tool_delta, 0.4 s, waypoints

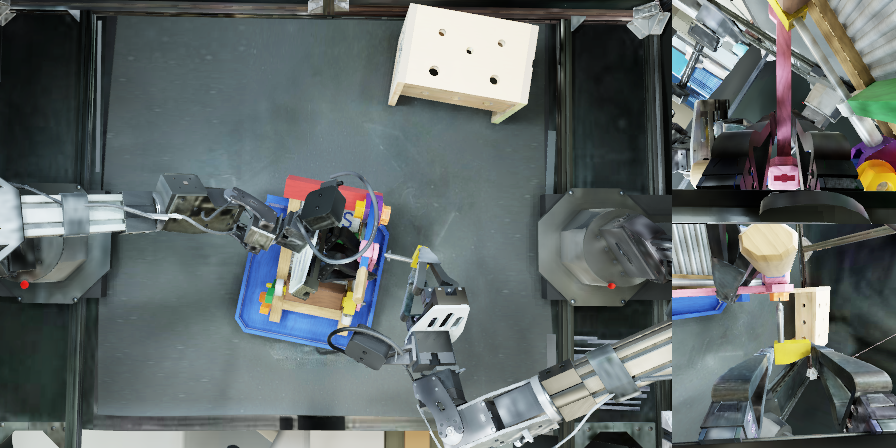R 129 647 -20, -10 56 82, 12 -82 57, 37. L 63 697 -32, 89 28 -37, 16 57 81, 12. Camera 859, 2 100 5, 100 -2 0

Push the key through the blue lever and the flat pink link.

R502499501500500499463 L502501501500500499488
